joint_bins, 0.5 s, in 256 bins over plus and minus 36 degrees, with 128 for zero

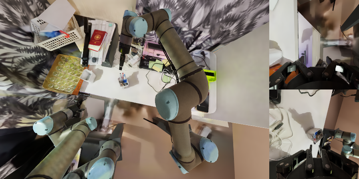R joints 106 -30 29 -57 -62 -70, 613 144 147, -60 32 -74, -76 8 65, 28. L joints 107 -72 144 -180 -103 -54, 387 498 -3, 35 -13 -93, -87 32 -37, 88. Camera 320 119 720, 18 -10 -98, -15 -99 7

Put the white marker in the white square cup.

129 125 137 121 128 130 82 128 128 128 128 128 128 254
